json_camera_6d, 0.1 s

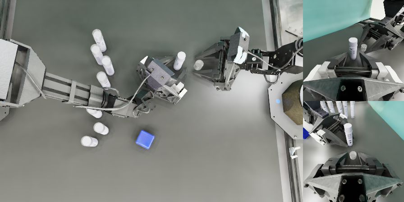R 143 -111 705, -86 -6 50, 19 -96 21, 38. L 75 -105 693, 62 -62 48, 74 66 -11, 41. Camera 677, 4 -21 -98
{"right": {"position": [0.143, -0.111, 0.705], "rotation": [-0.468, -0.278, -0.839, 0.192, -0.959, 0.210], "gripper": 0.038}, "left": {"position": [0.075, -0.105, 0.693], "rotation": [0.255, -0.425, -0.869, 0.741, 0.663, -0.107], "gripper": 0.041}}

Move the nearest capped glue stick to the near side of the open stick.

{"right": {"position": [0.147, -0.105, 0.702], "rotation": [-0.472, -0.273, -0.838, 0.178, -0.961, 0.213], "gripper": 0.039}, "left": {"position": [0.074, -0.107, 0.689], "rotation": [0.253, -0.425, -0.869, 0.745, 0.659, -0.106], "gripper": 0.042}}
